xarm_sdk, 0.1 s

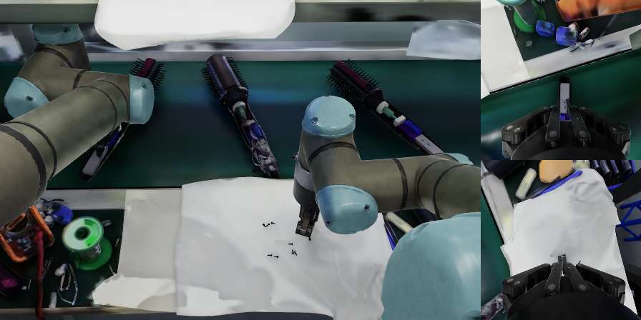R 493 -130 32, -1 0 -100, -94 34 1, 4. L 696 302 43, 0 0 -100, 31 95 0, 14. Camera -11 23 880, 62 -3 -78, -3 -100 1
right.set_servo_cartesian([493.4, -129.7, 31.6, 179.3, -0.2, -110.1])
right.set_gripper_position(35)
left.set_servo_cartesian([695.6, 302.3, 42.9, 180.0, -0.1, 162.1])
left.set_gripper_position(139)

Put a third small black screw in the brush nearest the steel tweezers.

right.set_servo_cartesian([517.9, -162.5, 48.8, 179.6, -0.1, -114.1])
right.set_gripper_position(3)
left.set_servo_cartesian([674.8, 254.9, 51.6, 180.0, -0.2, 162.7])
left.set_gripper_position(140)
